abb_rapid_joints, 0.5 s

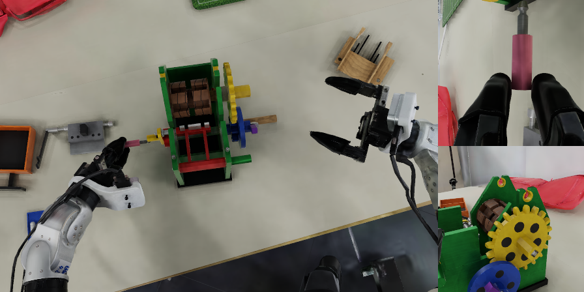R joints -19 -60 -6 4 66 6 58, 317 -174 207, 55 83 11, 83 -55 -1, 81. L joints -42 57 -32 23 17 -28 -19, 383 139 64, 68 -60 -43, -49 6 -87, 10. Camera 149 32 835, 24 -7 -97, -27 -96 0
T_ROB_R: MoveAbsJ [-19.1,-60.2,-5.9,4.1,65.6,6.0,57.8], vmax, fine, tool0;
T_ROB_R: g_MoveTo 80.5;
T_ROB_L: MoveAbsJ [-41.6,56.9,-32.1,23.4,16.6,-28.3,-18.9], vmax, fine, tool0;
T_ROB_L: g_MoveTo 10.3;

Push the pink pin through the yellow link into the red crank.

T_ROB_R: g_MoveTo 81.2;
T_ROB_L: MoveAbsJ [-41.5,56.2,-32.2,20.5,16.9,-25.7,-19.1], vmax, fine, tool0;
T_ROB_L: g_MoveTo 0.0;
